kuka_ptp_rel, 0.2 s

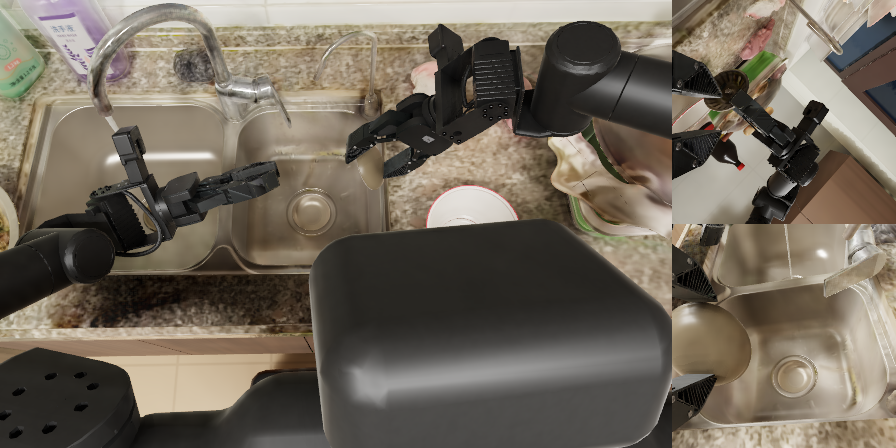R joints 97 -134 -84 -102 -167 27 -43, 399 0 132, -3 57 -82, -11 -82 -56, 66. L joints -49 71 -94 -98 99 -12 -60, 367 152 167, 23 -97 13, -72 -8 69, 33. Camera 57 59 828, 33 -1 -94, -2 -100 0

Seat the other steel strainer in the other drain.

R: PTP_REL {A1 3.49, A2 3.24, A3 -1.68, A4 0.29, A5 2.22, A6 3.27, A7 10.72}
R: GRIP(24.8)
L: GRIP(33.7)
